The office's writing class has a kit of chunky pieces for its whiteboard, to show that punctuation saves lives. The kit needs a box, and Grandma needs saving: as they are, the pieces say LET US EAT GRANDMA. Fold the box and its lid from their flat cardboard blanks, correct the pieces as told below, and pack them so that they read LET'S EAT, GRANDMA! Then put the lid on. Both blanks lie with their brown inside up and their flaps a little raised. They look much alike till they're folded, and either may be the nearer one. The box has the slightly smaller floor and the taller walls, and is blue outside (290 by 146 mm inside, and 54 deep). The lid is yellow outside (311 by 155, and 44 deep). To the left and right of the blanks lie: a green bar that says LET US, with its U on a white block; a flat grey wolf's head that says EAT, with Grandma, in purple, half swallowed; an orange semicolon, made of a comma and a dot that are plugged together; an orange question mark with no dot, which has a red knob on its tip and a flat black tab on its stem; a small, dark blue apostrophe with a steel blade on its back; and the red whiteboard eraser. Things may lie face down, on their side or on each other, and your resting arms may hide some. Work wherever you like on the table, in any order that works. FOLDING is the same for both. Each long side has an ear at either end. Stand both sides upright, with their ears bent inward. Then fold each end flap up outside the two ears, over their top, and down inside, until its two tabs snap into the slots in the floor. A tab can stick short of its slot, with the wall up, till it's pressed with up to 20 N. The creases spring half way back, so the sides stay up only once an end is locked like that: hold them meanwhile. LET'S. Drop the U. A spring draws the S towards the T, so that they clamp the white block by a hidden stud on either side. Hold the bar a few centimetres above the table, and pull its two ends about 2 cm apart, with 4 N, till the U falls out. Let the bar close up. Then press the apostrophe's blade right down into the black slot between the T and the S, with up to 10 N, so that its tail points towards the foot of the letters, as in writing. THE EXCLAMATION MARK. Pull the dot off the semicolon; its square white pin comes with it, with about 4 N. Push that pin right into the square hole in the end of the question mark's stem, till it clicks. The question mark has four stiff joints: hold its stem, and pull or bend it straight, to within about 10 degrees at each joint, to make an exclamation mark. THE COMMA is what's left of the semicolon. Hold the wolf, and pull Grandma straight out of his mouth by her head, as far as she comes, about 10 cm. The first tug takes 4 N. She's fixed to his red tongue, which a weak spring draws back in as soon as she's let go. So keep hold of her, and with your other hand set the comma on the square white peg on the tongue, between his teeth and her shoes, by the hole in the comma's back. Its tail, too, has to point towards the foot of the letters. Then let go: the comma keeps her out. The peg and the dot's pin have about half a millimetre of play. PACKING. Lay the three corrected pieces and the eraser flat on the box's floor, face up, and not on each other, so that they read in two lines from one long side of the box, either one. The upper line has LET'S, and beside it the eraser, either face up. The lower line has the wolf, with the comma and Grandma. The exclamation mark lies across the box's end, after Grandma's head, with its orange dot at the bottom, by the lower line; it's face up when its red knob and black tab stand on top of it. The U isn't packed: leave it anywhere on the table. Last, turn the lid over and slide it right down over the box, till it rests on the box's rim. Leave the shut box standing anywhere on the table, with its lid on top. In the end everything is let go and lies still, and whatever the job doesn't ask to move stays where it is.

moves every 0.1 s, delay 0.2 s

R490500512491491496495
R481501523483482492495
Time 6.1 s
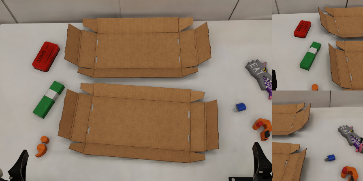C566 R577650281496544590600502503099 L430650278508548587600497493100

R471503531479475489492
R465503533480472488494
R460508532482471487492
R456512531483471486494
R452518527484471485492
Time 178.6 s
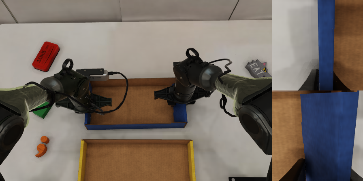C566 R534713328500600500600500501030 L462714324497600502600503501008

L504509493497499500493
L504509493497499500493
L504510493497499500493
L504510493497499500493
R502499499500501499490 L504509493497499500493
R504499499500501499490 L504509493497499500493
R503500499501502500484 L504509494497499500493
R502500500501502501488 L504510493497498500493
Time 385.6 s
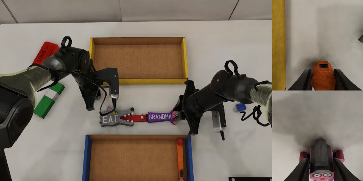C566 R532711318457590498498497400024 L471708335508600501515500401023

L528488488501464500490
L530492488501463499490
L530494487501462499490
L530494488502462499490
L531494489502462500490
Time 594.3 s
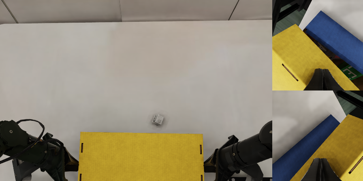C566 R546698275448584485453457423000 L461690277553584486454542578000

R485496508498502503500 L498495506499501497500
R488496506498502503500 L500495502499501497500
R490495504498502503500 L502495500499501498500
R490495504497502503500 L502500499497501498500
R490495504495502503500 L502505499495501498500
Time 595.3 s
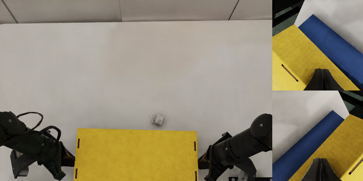C566 R543699278448583482452454426000 L458694279553583480455547576000

R492501501490501503500 L503509501492499498500
R493504500489501503500 L504508501491499498500
R493504500489501504500 L505507501491499497500
R493505500491501504500 L505508500493499497500
R493507500494501504500 L505509500495500497500
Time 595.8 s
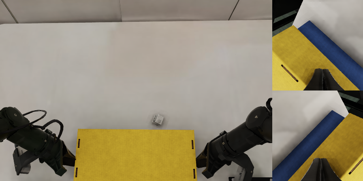C566 R542701278448581474451447431000 L457699280552581473455553571000

R493503500496501504500 L505505499497500497500
R494503501497501503500 L506504499497499497500
R494504500496501503500 L506504498496499497500
R494505500496502503500 L506504498496499498500
R494505500497502503500 L506504497496499498500
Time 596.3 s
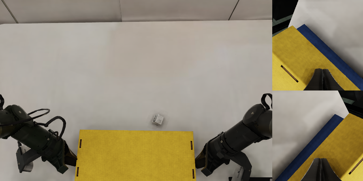C566 R542705278447580470452443433000 L457703281552580470455555570000

R494505500497501503500 L506505497496499497500
R494505499496501503500 L506505497496499497500
R494502498496501503500 L506502497497499497500
R494500499497501502500 L506499496497499497500
R494498499498501502500 L506497496497499497500
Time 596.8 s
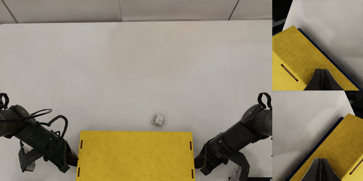C566 R542708279447579469452442434000 L457706281552580469456556570000

R494498499498501502500 L506497496497498498500
R494498499498501502500 L506497496497498498500
R494498499498501502500 L506497496497498498500
R494498499498501502500 L506497496497498498500
R494498499498501502500 L506497496497498498500
R494498499498501502500 L506497496497498498500
R494498499498501502500 L506497496497498498500
R494498499498501502500 L506497496497498498500
R494498499498501502500 L506497496497498498500
R494498499498501502500 L506497496497498498500
R502499499498501502500 L498498496497498498500
R510499499498501502500 L490498497497498498500
R517500498498501502500 L483498497497498498500
R523501496 L477499495497500499500
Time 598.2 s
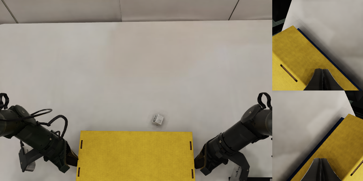C566 R543708279445578470452441435000 L457706281554579470455557569000

R526503494498498500500 L473500493497503500500
R527503492497497500500 L472501493498504500500
R522491497508490498514 L478489499509511501514
R516479503520482496510 L483478504520518503510
R513470509529478495516 L487469508529523504516
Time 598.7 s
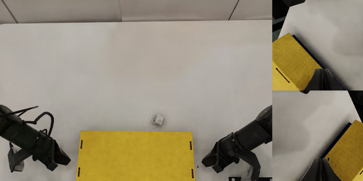C566 R551706280445579473453444432007 L448704283554580473456554572007

R512468510531476494509 L488466509531524505509
R512467511531476494515 L488466509532525505516
R512467512532476493511 L488466509532524506511
R509478508521483494506 L490478505521517505506
R507490503511490496500 L492489501510510504500
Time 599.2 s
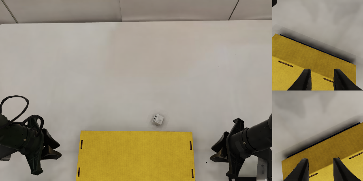C566 R554693285454589495473480406029 L445691288546588495478517596029

R505498501503495497500 L494498498503505503500
R505500500501497498500 L494500497501503503500
R505501500501497498500 L494501498500502503500
R505500501501498498500 L494501498500502503500
R505501501501498497500 L494501498500502503500
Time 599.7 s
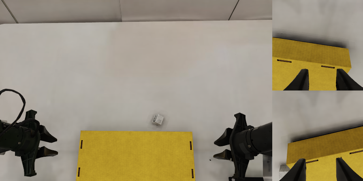C566 R555690286455590499480489403030 L445688289545589500485508598030

R505501501500498497500 L494501498
R505501501 L494501498
R505500501 L494501498
R505501501 L494501498
R505501501 L495500498
R505501501 L497500499
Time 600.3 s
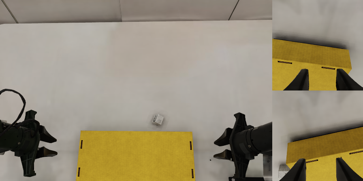C566 R555690286456590499481489402030 L444689288544590499486508599030

R505501501
R505501501
R504501501
R502501500
hold
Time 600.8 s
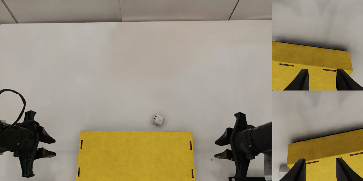C566 R556690286457590499482490402030 L444689288543590499487508599030

hold
hold
hold
hold
hold
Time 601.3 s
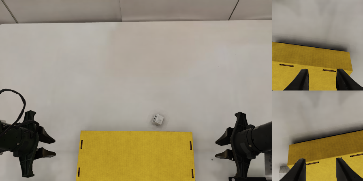C566 R556690286457590499482490402030 L443689288543590499487508599030

hold
hold
hold
hold
hold
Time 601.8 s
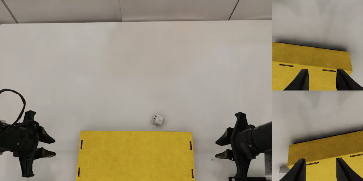C566 R556690286458591499482490402030 L443689288543590499486508599030

hold
hold
